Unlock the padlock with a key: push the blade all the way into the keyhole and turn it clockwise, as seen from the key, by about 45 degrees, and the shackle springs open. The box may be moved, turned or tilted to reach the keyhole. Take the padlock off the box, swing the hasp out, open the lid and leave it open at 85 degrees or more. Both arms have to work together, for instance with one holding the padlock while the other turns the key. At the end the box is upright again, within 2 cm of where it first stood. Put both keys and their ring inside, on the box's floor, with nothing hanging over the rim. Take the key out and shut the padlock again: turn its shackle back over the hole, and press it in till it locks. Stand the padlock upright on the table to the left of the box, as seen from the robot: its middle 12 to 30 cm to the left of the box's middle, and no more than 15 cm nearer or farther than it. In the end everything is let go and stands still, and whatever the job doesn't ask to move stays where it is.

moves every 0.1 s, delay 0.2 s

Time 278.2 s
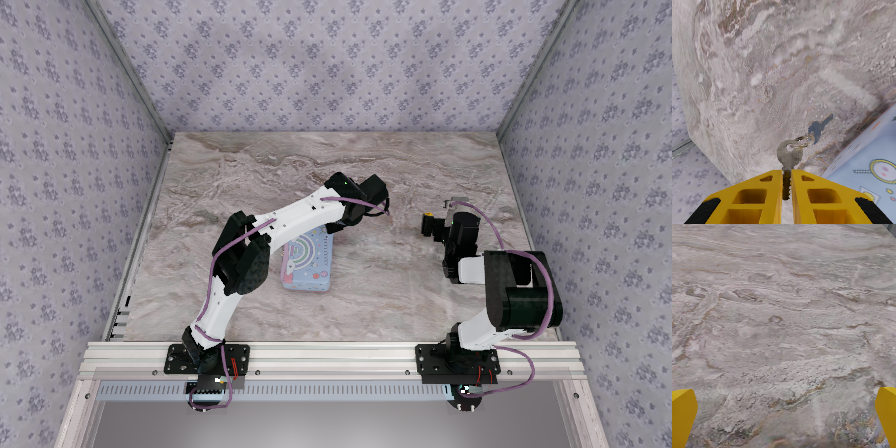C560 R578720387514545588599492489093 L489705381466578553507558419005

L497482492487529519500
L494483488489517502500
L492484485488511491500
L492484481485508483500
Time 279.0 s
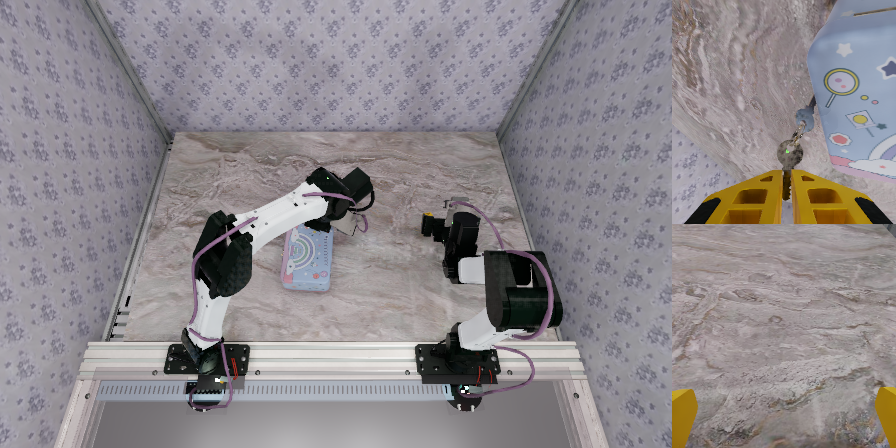C560 R578720387514545588599492489090 L484704377478589540466532411004

R455489483504482503492 L507489485489506479500
R455488484504482503492 L506486486489506478500
R456489484504482503500 L505484486490505478500
R455490483503482503492 L505483485491506478500
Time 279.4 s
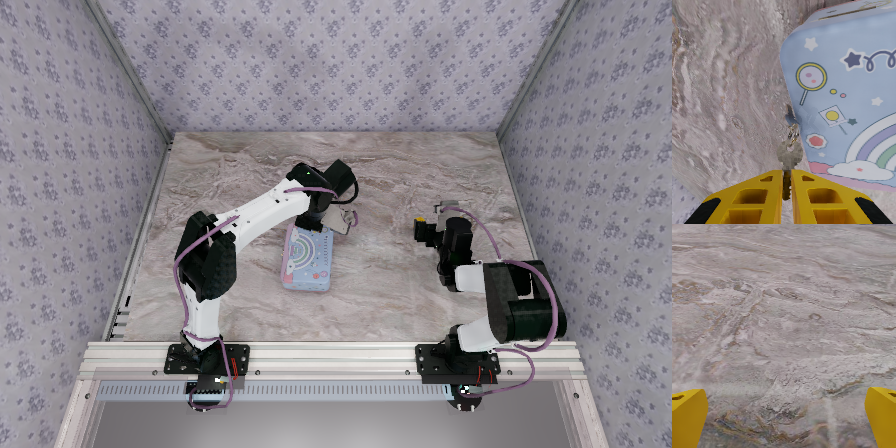C560 R566718383499543590600495503079 L482706375492595530469526408004

R455491482503481503492 L507483484491506478500
R456491482503482503500 L508484484491506479500
R456492481503482503492 L508484485491506478500
R455491481503481503492 L507483485490506478500
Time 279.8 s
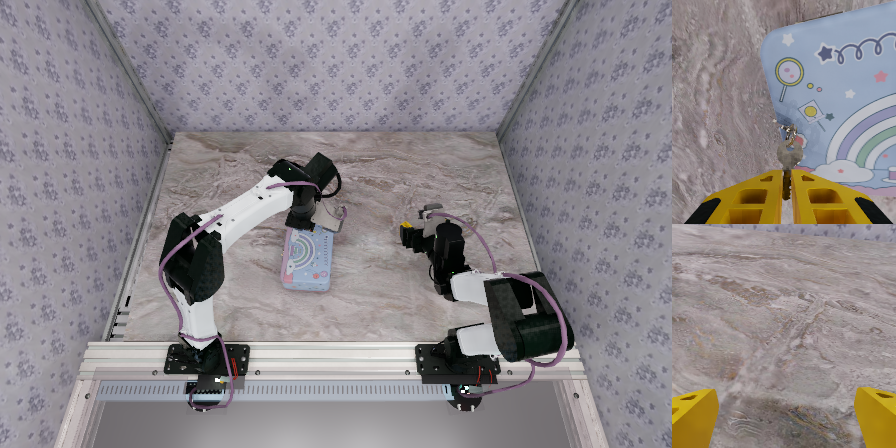C560 R552715379482539590598497521071 L479706373507598520472521406004

R456490481503482503500 L507482484491506478500
R456488482504482503492 L508481484491506477500
R456488481504482504492 L508481482491506477500
R457488482504482504495 L508480483491506477500
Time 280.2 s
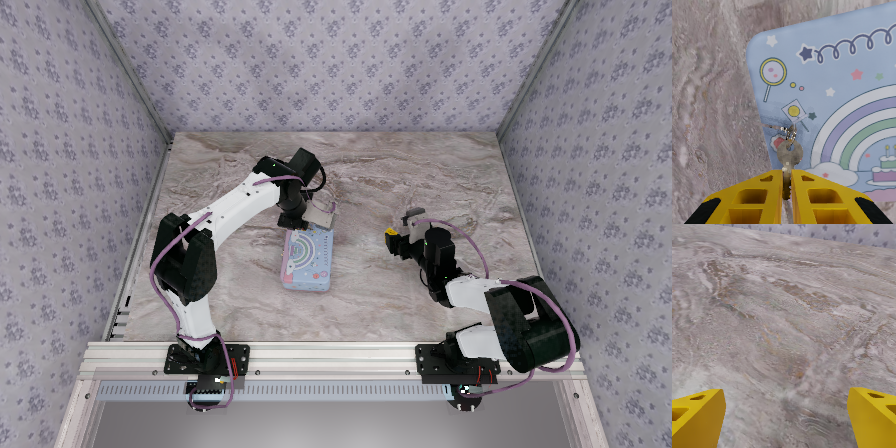C560 R538713374465537586592499538060 L477707371520597509474514404004

R456485482505482504492 L508480483491506477500
R455483483506481505492 L508480483491506477500
R455482484507482505500 L509479482492506477500
R454480486507482506492 L508478482492506477500
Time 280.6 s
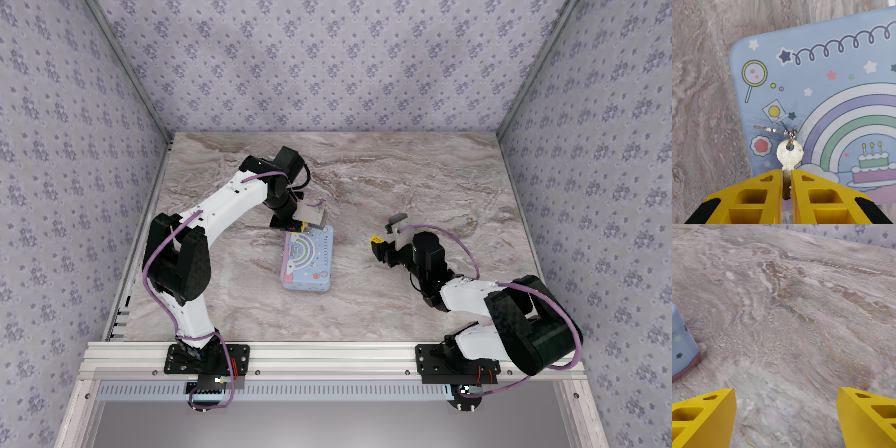C560 R525713367449536578584501554049 L475708369534594499476508403004

R452478487508481506492 L508478481492506476500
R453475489508482506500 L508477482492506476500
R452474488509482507492 L507477482491506476500
R452475487509481507492 L508476482491506476500
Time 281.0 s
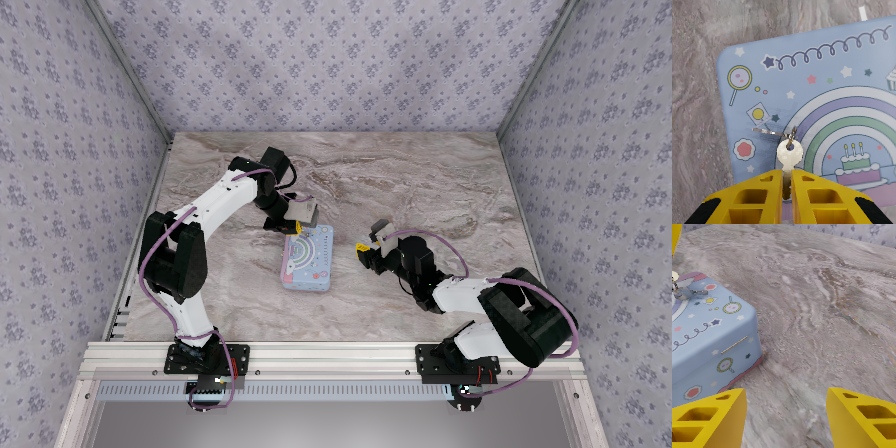C560 R512711362435533569573502568041 L474708367548587490475502403004

R455477487508482506500 L507479480490506478500
R466478491507486506500 L507482478490505482500
R470478492507488506492 L507485478489505484500
R473481493506489505492 L507486479489504485500
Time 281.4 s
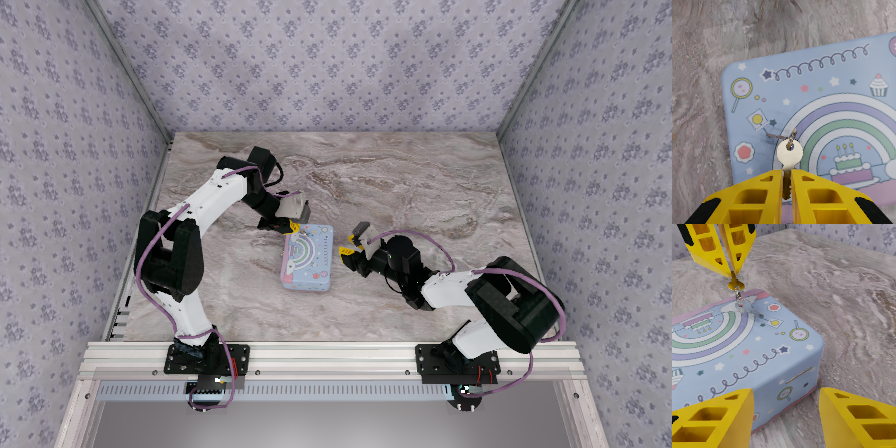C560 R500708358424528558561502579034 L473706367560579486473503404004

R473483493506489504500 L506488480489503486500
R476483493506490504500 L505490481488503487500
R479484494506492504500 L505491481489503489500
R481485495505493504500 L506491482489503489500
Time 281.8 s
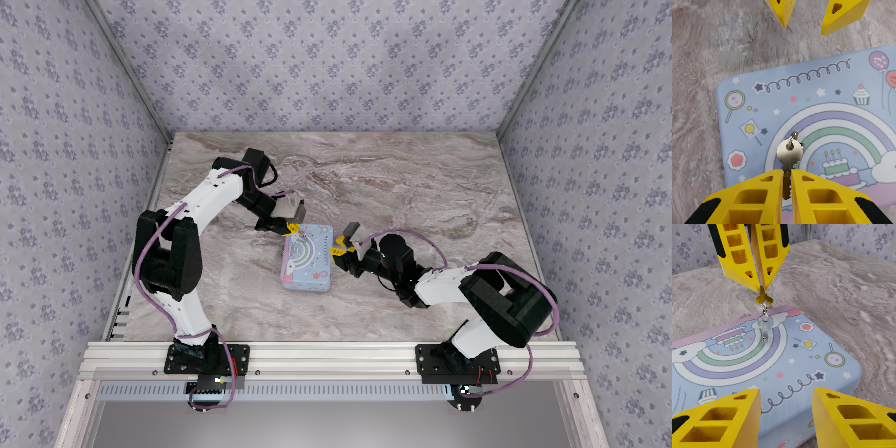C560 R494707356419526552555502584026 L473705365566573482472502404004

R482486496505493504500 L506489483490502490500
R483486496505493504500 L506489483490502490500
R483486496505493504500 L505490484489501490500
R484486496505494504500 L505490484489501490500
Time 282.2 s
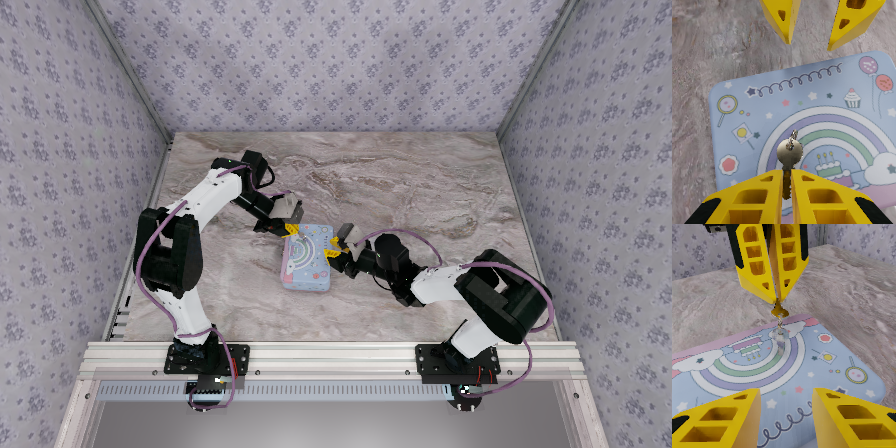C560 R491706355416525549551502586026 L472705364568570480470501405004

R487486497505495504500 L505491485490501492500
R489486498505496503500 L506490485491501492500
R491487499504497503500 L506489485491501493500
R491488499504497503500 L506489485491501493500
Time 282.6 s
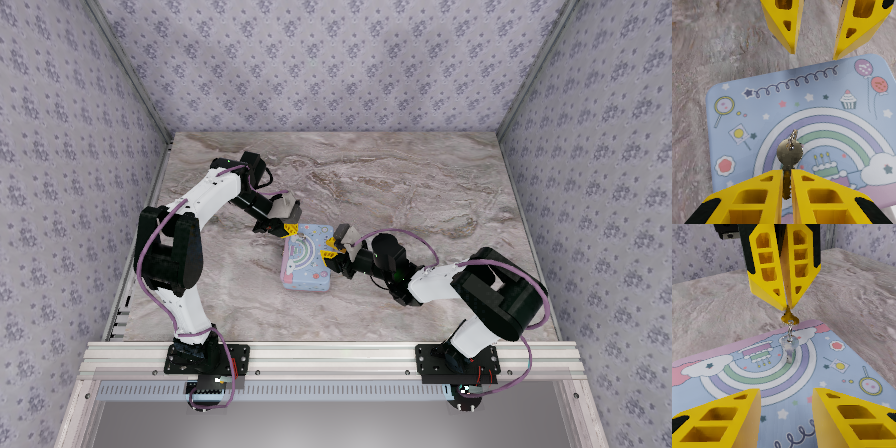C560 R489706354415524547549502587026 L472705364570568478470500405004

R492489499504497503500 L505491487492501494500
R492489499504497503500 L504493491494500495500
R493490499503497503500 L503495495496500497500
R496493500502498502500 L502497497
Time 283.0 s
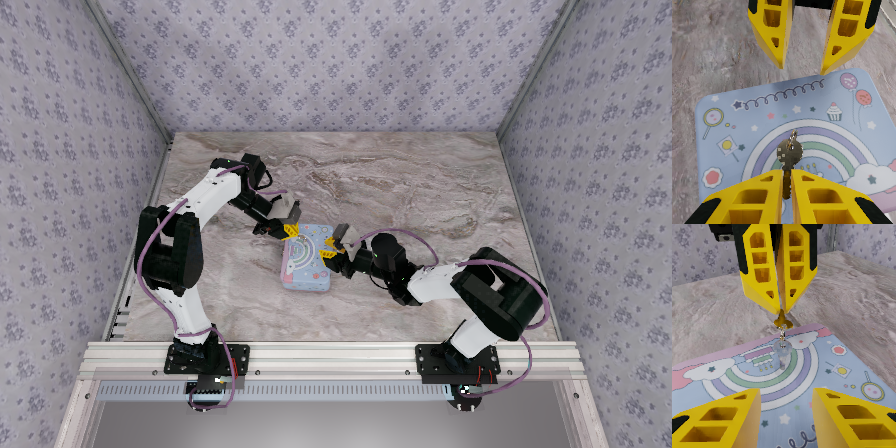C560 R488704354414522546547501588026 L473703361573564473469496405004

R498497500
hold
hold
hold
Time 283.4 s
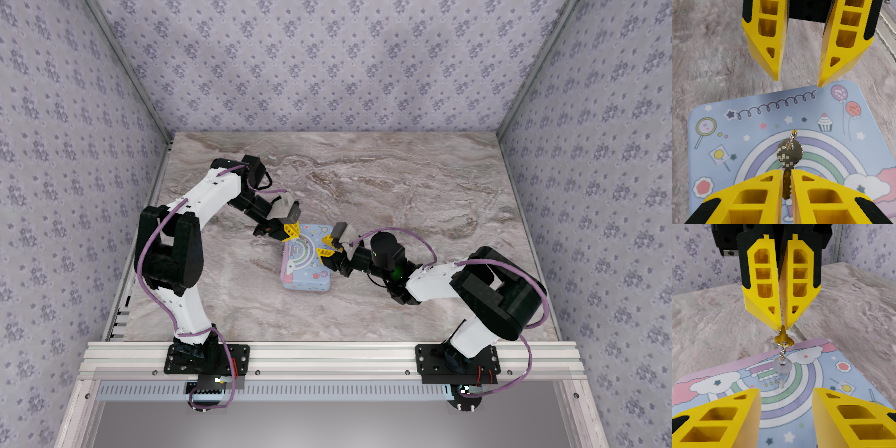C560 R487702353413520545546500589026 L473703360574561472469494405004

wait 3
R494500503494499504500
R488499506488498508500
R483499508483497512500
R483497508481497514500
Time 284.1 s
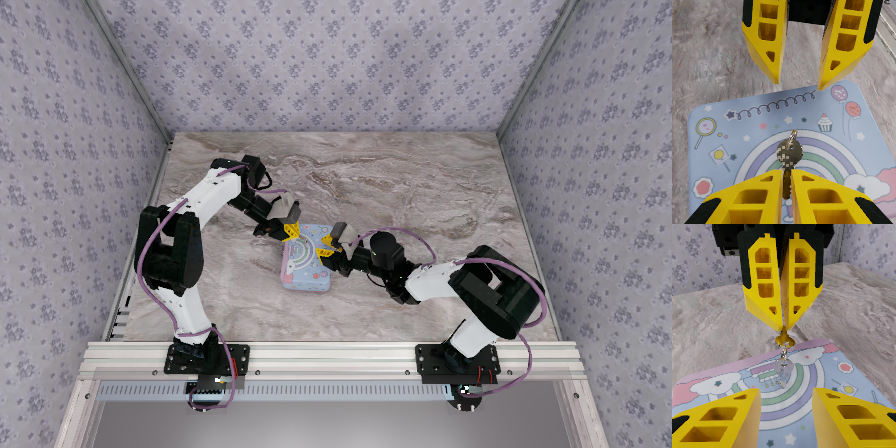C560 R485703354412519543545503589026 L473703360574561472469494405004

R489496505485498511500
R491495504488498509500
R492495504490499508500
R493498505492499506500
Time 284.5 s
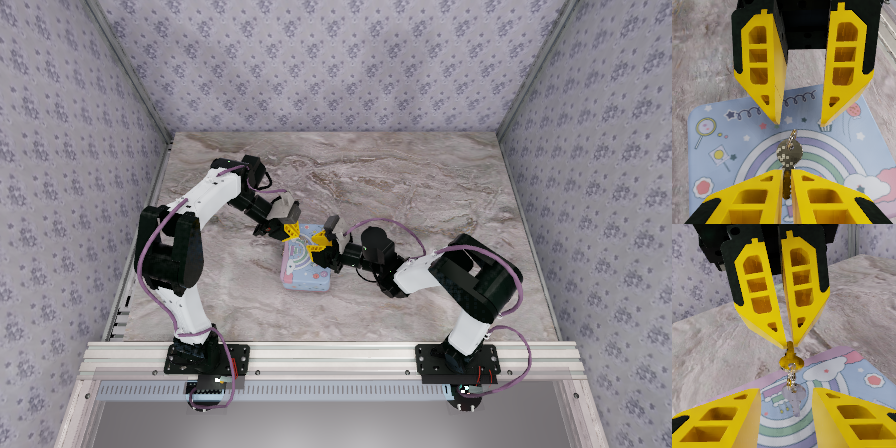C560 R480703356409516538541520589026 L473703360574561472469494405004

R494500504494500504500
R495500504496501503500
R496500504497501502500
R495501505497501501500
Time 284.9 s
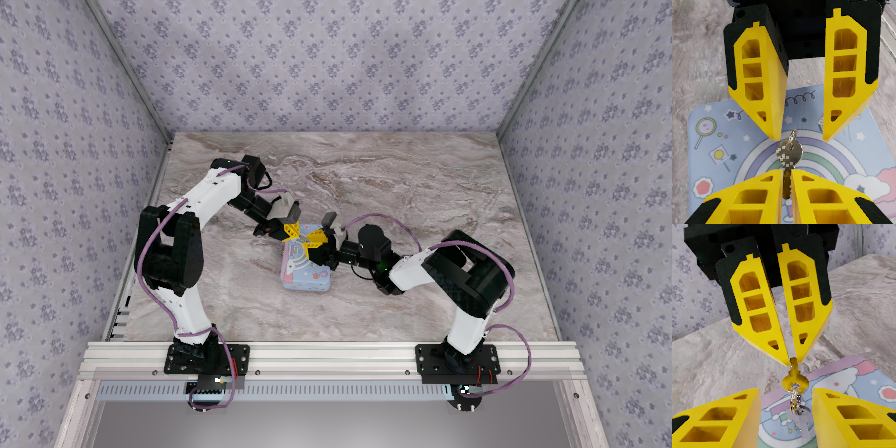C560 R477702357408514536539526588026 L473703360574561472469494405004

R494502504497501501500
R494502503
R497504502497501500500
R499503501
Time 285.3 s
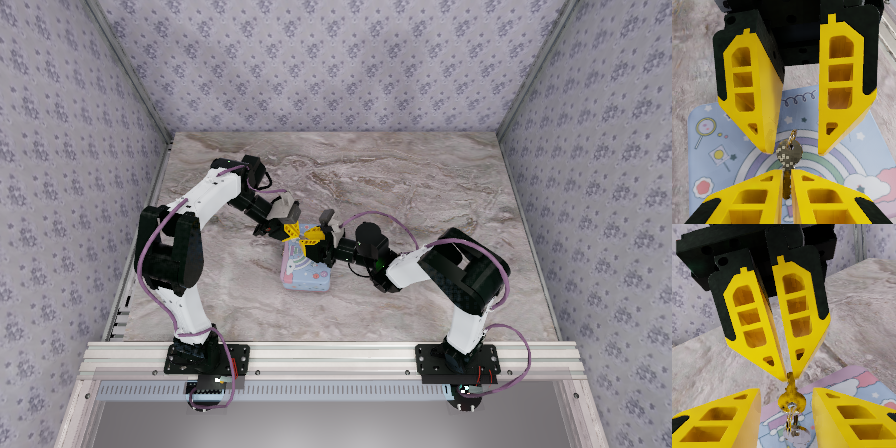C560 R475702358408513536538527588026 L473703360574562472469494405004

R500503501
R501503501497502500500
R501504501497502500500
R501503501
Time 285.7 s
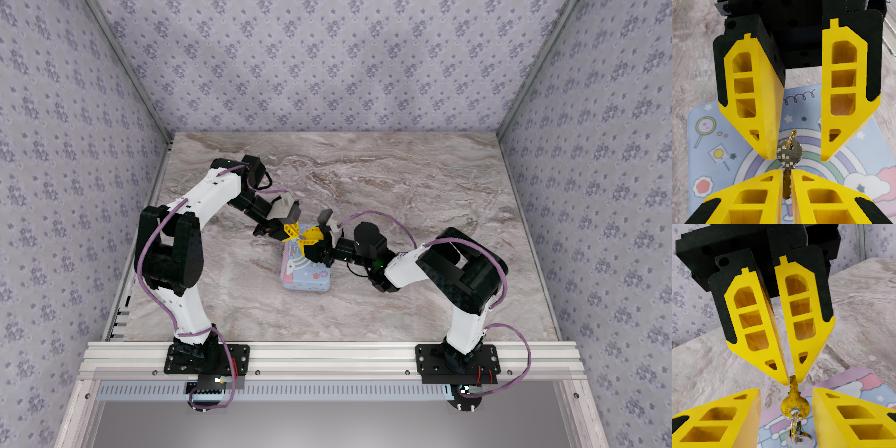C560 R475702358407513536538528588026 L473703360573562472469494405004

R501503501
R501502501
R501502501
R501502501
